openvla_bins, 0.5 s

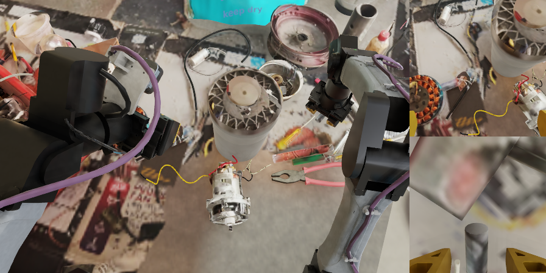R 314 -57 875, 9 36 93, 75 59 -30, 35. L -97 -40 541, 37 -24 90, 86 45 -24, 84. Camera 784, -2 -44 -90

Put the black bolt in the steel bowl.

128 129 129 128 128 128 95 128 128 128 128 128 128 231
